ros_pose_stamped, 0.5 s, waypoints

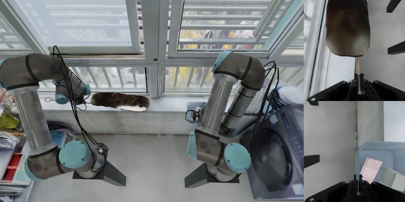R 384 -338 93, 14 0 -99, 99 -3 14, 4. L 509 587 146, 2 -20 -98, -100 -7 0, 6. Camera -171 -5 1310, 52 3 -86, 3 -100 -2
right_pose: {position: {x: 0.3837, y: -0.3375, z: 0.0931}, orientation: {x: 0.716, y: 0.694, z: 0.051, w: 0.051}}
right_gripper: {position: 0.0043}
left_pose: {position: {x: 0.5092, y: 0.5871, z: 0.1458}, orientation: {x: 0.728, y: -0.679, z: 0.073, w: 0.066}}
left_gripper: {position: 0.0059}

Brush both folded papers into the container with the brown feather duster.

right_pose: {position: {x: 0.4040, y: -0.3505, z: 0.0941}, orientation: {x: 0.722, y: 0.687, z: 0.053, w: 0.054}}
right_gripper: {position: 0.0000}
left_pose: {position: {x: 0.5157, y: 0.6244, z: 0.1247}, orientation: {x: 0.724, y: -0.685, z: 0.061, w: 0.057}}
left_gripper: {position: 0.0002}
